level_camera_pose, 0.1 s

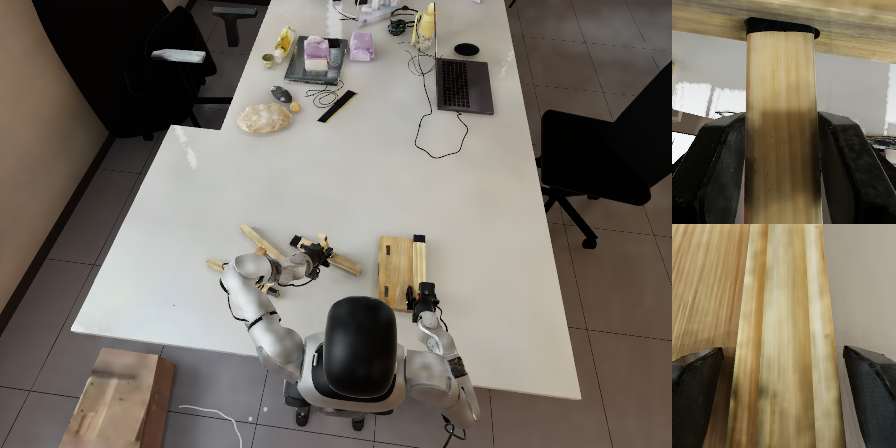R 268 1022 401, 8 54 84, 100 0 -10, 50. L -1 997 517, 45 62 65, -88 17 44, 26. Camera 1057, 2 86 52, 100 -3 0
R567756350508554584600500490050 L500749379545562565412517544026

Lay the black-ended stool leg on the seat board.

R567750351508553585600500491052 L498751378542564564411516542000
